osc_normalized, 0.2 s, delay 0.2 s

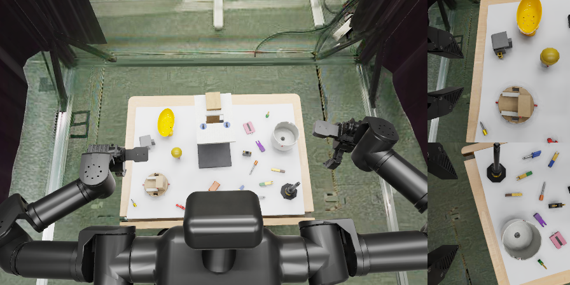R 366 -421 188, 2 8 -100, 97 -26 0, 108. L 348 342 166, 23 11 -97, -97 0 -23, 51. Camera 3 16 1334, 34 -1 -94, -2 -100 1

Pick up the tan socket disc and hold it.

[0.000, 0.000, 0.000, 0.000, 0.000, 0.000, -1.00, -0.052, -0.070, -0.053, 0.129, -0.093, -0.148, 0.07]
